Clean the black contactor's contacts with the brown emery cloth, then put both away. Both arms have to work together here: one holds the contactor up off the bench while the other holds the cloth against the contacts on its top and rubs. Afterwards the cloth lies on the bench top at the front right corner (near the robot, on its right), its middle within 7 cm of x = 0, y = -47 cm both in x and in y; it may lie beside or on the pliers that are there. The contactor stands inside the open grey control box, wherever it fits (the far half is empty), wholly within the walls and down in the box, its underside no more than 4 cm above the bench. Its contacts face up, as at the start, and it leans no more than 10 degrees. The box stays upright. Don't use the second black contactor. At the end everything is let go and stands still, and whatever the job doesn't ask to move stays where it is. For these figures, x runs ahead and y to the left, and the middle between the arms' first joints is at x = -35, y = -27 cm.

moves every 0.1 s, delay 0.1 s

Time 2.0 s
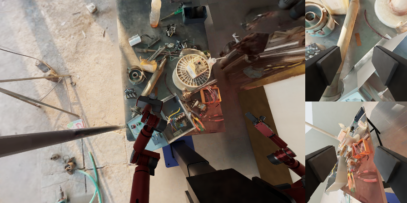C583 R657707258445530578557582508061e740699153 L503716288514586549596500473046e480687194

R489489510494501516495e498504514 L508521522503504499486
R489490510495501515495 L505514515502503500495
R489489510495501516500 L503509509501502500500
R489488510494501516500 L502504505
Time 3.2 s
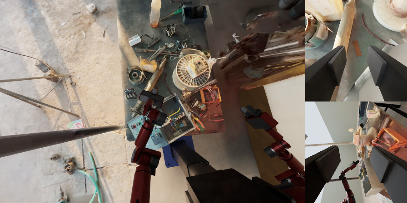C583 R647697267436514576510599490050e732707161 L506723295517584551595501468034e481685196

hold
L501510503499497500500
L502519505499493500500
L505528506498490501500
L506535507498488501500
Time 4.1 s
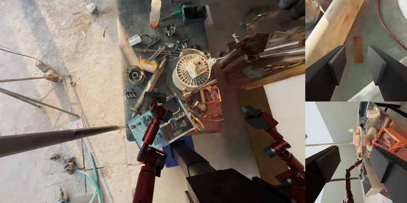C583 R647697267436514576510599490050e732707161 L508742300504586550600501492033e491683197

L503514503499495500500
L502509502499497500500
L501504501
hold
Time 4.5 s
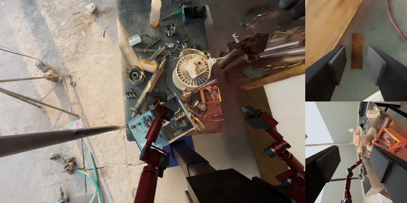C583 R647697267436514576510599490050e732707161 L509747301500587549600501498033e494678200

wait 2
L499501500
L499502500
L500502500
L500502500
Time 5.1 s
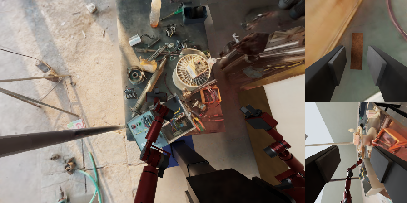C583 R647697267436514576510599490050e732707161 L509748301500587549600501498033e495678200

L500502500500501500500
L500502500
L499502500
L499503500
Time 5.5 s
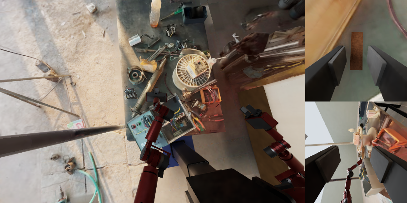C583 R647697267436514576510599490050e732707161 L509748301500587549600501498033e495678200

L500502500
L500502500
L500502500
hold
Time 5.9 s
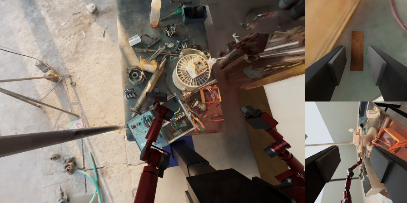C583 R647697267436514576510599490050e732707161 L509749301500587550600501498033e495677200

hold
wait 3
L500501500
hold
hold
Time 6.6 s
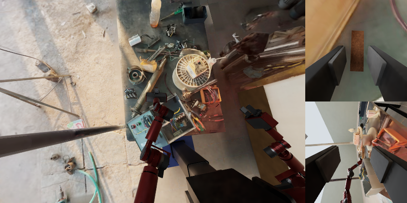C583 R647697267436514576510599490050e732707161 L509750301500587550600501498033e495677200

hold
hold
L500500500500501500486
L500500500500501500486
L500500500500500500494
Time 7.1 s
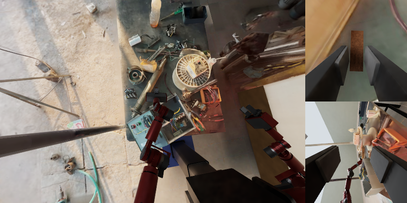C583 R647697267436514576510599490050e732707161 L509750301501587549600501497021e495677200

hold
hold
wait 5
L500498500
L500496499
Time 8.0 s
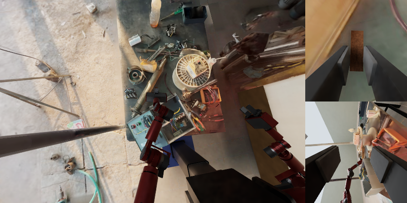C583 R647697267436514576510599490050e732707161 L509750301501587549600501497021e495677200

L499494499
L499493499
L500492499
L500492498
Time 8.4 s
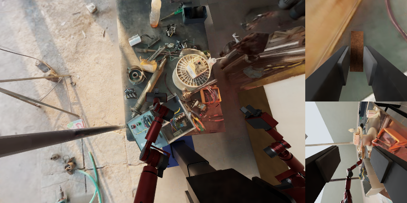C583 R647697267436514576510599490050e732707161 L509747301501587549600501497021e494679199

L499495499
hold
hold
hold
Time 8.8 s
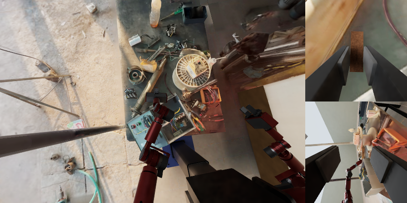C583 R647697267436514576510599490050e732706162 L509745300501587549600501497021e493681198

R489500498501496501500 L500494498
R479499496502492502500 L501488496
R468498494502487503494 L502480493500504500500
R460498493502484503494 L503472490500507500500
R459498494503484502494 L503465489501512500500
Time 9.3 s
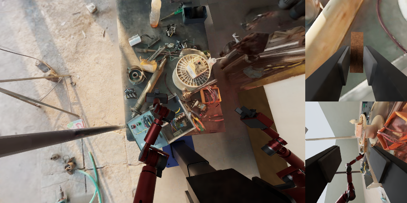C583 R634697264423509563506600493046e734704172 L510737297503587549600501492021e491683197

R458497494504484503495 L503461489501516500500
R458497494504483503494 L503460488500516499500
R459498495503483503495 L505459488500517499500
R460498497503485502494 L509462488501517500500
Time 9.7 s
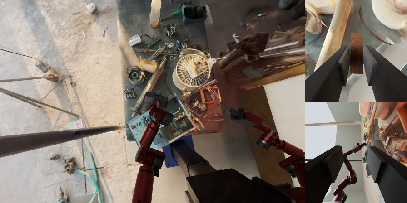C583 R615696261409502542502600499038e733699190 L513720291516587546594500466021e486684197

R459498498503485502500 L512465486501517500500
R460498499502488502500 L514474487501517500500
R462499501501492500500 L513481489501517500500
R461499500500493500500 L514485488500517500500
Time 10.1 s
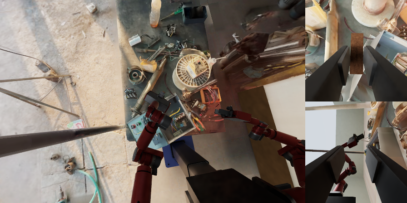C583 R601696260404499527500600501034e727694206 L518710286526587541584501446021e484680198

R461499501501493500500 L515486488500517500500
R461499502501493500500 L518488488501517500500
R461500502500492500500 L520489487501517500500
R461500502500492500495 L521490486500517500500
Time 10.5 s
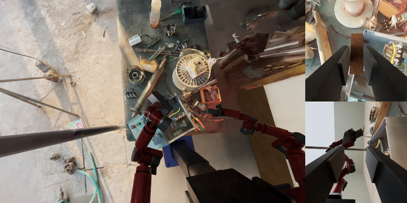C583 R585697261401499516500600501034e715691217 L525705280536587533567501425021e483677200

R461500502501493500495 L521491486500517500500
R465500501501494500500 L521491486500518500500
R470500501501494500500 L522491486500518500500
R479500501500496500500 L522491486500517500500
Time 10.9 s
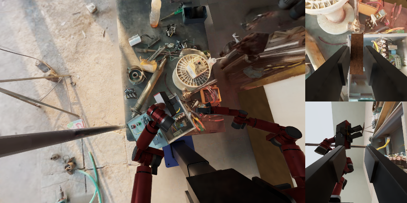C583 R570697262400499507499600501030e701687226 L534701274544587522544501410021e485673202

R486500500500498500500 L522491486500517500500
R493500499 L522491486500517500500
R498500499 L522491486500517500500
R500500500 L519491488500515500500
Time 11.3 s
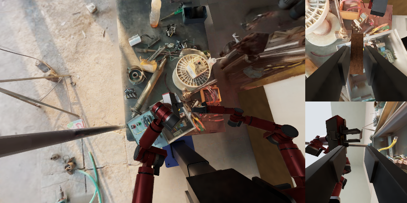C583 R565697263400499504499600501030e695685228 L544698266549587509516501401021e489666204

Re498506496 L516492489500513500500
Re498507495 L512495492500509500500
L508497495500506500500
L504498498500503500500
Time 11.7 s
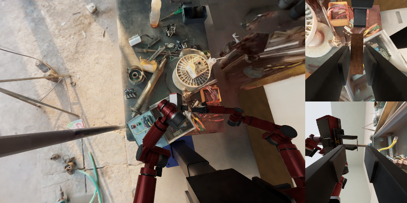C583 R565697263400499504499600501030e695686227 L549695263549587501501501400021e492662205

hold
hold
hold
hold
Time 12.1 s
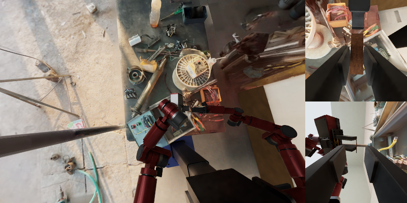C583 R565697263400499504499600501030e695686227 L550695263549587501501501400021e492661206

hold
hold
R494499500
R489499500
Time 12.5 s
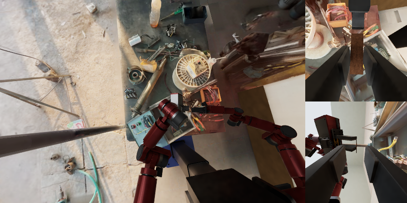C583 R565697263400499504499600501030e694686227 L550695263549587501501501400021e492661206

R484499500500499499500
R481499500
R479498499501499500494
R478499499501499500494
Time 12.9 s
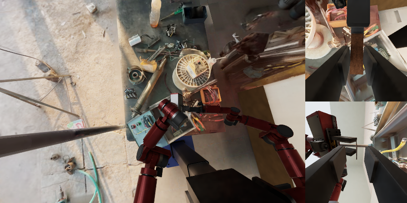C583 R558697263400500503500600501028e688686228 L550695263549587501501501400021e492661206

R487499499
R496499499e496504497
R500500500500500500475e500505497
R500500500499501500475
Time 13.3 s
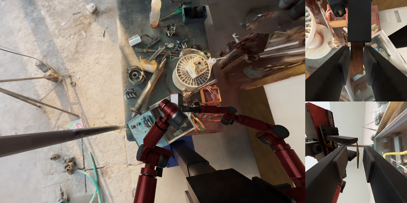C583 R554697263400500502500600502017e683686228 L550695263549587501501501400021e492661206

R500500500500500500491
hold
hold
hold
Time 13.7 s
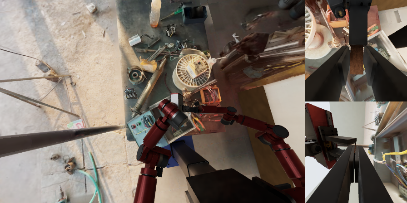C583 R554697263400500503500600502001e683686227 L550695263549587501501501400021e492661206

hold
hold
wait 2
L499501500500500500517
L499501500500500500517
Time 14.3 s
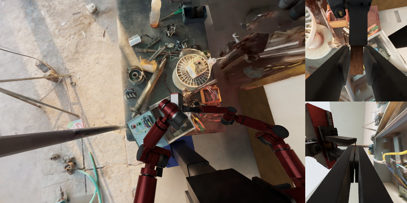C583 R554697263400500502500600502001e683686227 L550695263549587501501501400027e492661206

L500500500500500500506
hold
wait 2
L492495500500498500505
L484490500500495500505
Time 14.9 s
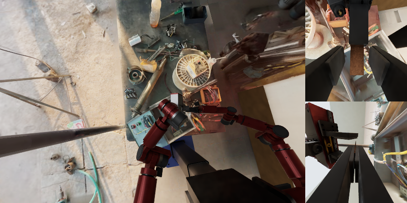C583 R554697263400500502500600502001e683686227 L549695263549587501501501400040e491661206

L475488502500492500509
L468488503499490501508
L466495506499486501506
L467501508499482501500
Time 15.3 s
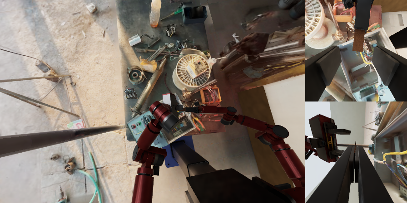C583 R554697263400500502500600502001e683686227 L538690264548587507515500401052e486663205

R499500498500502500499 L466506509499481501505
R497500497500504500499e501514490 L466507509499481501500
R495500494499506500499e500520485 L466508509499481501521
R494500493499508501499 L466508509499481501520
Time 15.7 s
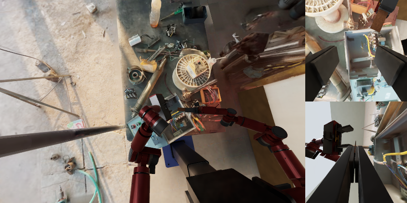C583 R553697262400501507501600502001e683690225 L524692268543588519542499409065e479669203

R494499491500508501499 L466508509499481501506
R494500491499508501499 L466508509499482501500
R493499491499508501499 L466508509498482501500
R493499491499508501499 L466507509498481501500
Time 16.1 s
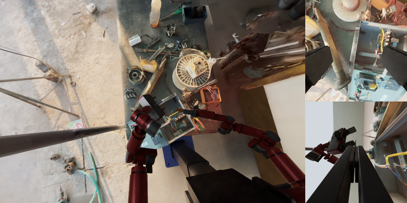C583 R551697260402501520501600502001e681699216 L510695272535589528566498425078e475674200

R493499490499507501499 L466507509499481501500
R493500491499507501499 L466507509499481501500
R493500491499508501499 L467509509499481501500
R493499491499508501499 L467510508499482501500
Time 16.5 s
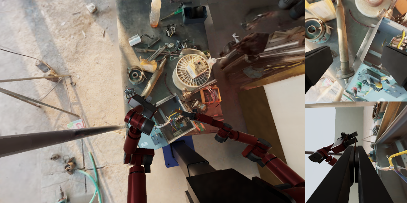C583 R548697257405500531501600502001e675708203 L495698276524590536585498447078e471676198

R493499491499508501500 L468512508499482501500
R493500491499508500500 L469514508498481501500
R495500494499504500499 L470518507498481501500
R498499497 L470520507499481501500
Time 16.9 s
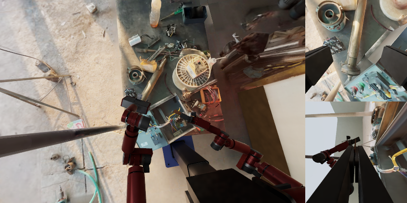C583 R546697254409500542501600501001e666713189 L482703280512591539596499472078e470678197

L472524507499481501500
L473526507498482501500
L474528506498482500500
L475528506498481500500
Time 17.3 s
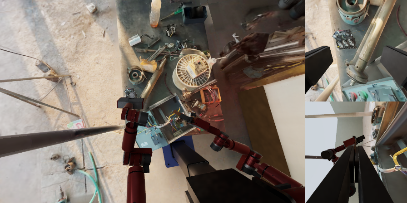C583 R545697254409500542501600501001e666713188 L468714284498592540600500504078e469680196

L482530508499487501500
L487531510499493501500
L493529509499496500500
L497524508
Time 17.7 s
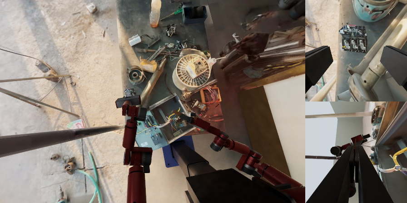C583 R545697254409500542501600501001e666713188 L462725288492592538598501518078e470681195

L499517505
L499511504
L500505502
hold
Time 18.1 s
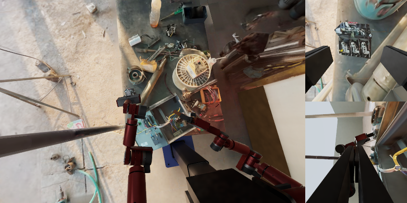C583 R545697254409500542501600501001e666713188 L461732290492592538598501519078e471680196

hold
hold
L500504502
L499508504
L499508504
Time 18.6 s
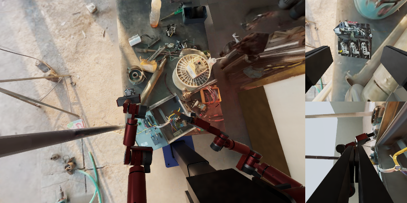C583 R545697254409500542501600501001e666713188 L461733291492592538598501519078e471679196

L499507503
L499507503
L499507503
L500504501
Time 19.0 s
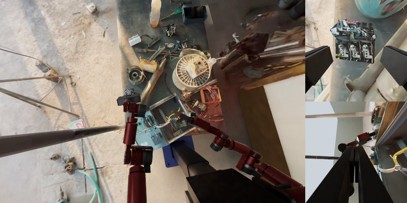C583 R545697254409500542501600501001e666713188 L461736292492592538598501519078e471678197

L500503501
L500504502
L500504502
L500504502
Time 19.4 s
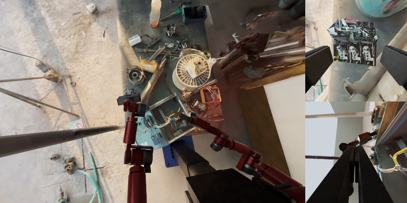C583 R545697254409500542501600501001e666713188 L461738293492592538598501519078e472677198

L500503501
L500503501
L499503501
L499503501
